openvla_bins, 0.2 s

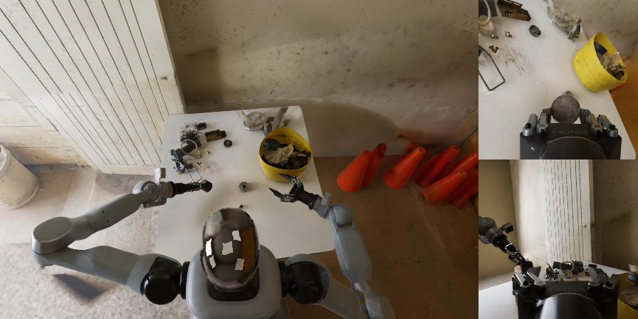R 152 93 1245, -83 -44 33, 55 -67 49, 86. L -155 120 1335, 71 -3 70, 69 -15 -71, 48. Camera 1328, -2 -53 -84

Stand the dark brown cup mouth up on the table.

112 127 129 130 115 117 215 133 127 123 125 140 118 103
